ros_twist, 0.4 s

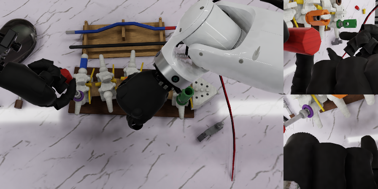R 346 13 123, 12 -2 -99, 41 -91 7, 42, tips -26 -113 211, -14 -165 206, -24 -125 103, -9 -127 94, 10 -120 89. L 389 169 172, 52 -35 -78, -62 -78 -6, 20, tips -3 144 194, 3 162 185, -15 136 94, 0 135 82, 16 127 79. Camera 151 -2 700, 35 2 -93, 0 -100 -2

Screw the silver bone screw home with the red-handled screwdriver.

right_twist: {linear: {x: 0.000, y: 0.000, z: 0.000}, angular: {x: 0.00, y: 0.00, z: 0.00}}
right_gripper: {position: 0.045}
right_thumb: {thumb_x: 0.000, thumb_y: 0.000, thumb_z: 0.000}
right_index: {index_x: 0.000, index_y: 0.000, index_z: 0.000}
right_middle: {middle_x: 0.000, middle_y: 0.000, middle_z: 0.000}
right_ring: {ring_x: 0.000, ring_y: 0.000, ring_z: 0.000}
right_little: {little_x: 0.000, little_y: 0.000, little_z: 0.000}
left_twist: {linear: {x: -0.003, y: 0.003, z: 0.023}, angular: {x: 0.00, y: 0.02, z: 0.04}}
left_gripper: {position: 0.002}
left_thumb: {thumb_x: 0.000, thumb_y: 0.000, thumb_z: 0.000}
left_index: {index_x: 0.000, index_y: 0.000, index_z: 0.000}
left_middle: {middle_x: 0.000, middle_y: 0.000, middle_z: 0.000}
left_ring: {ring_x: 0.000, ring_y: 0.000, ring_z: 0.000}
left_little: {little_x: 0.000, little_y: 0.000, little_z: 0.000}
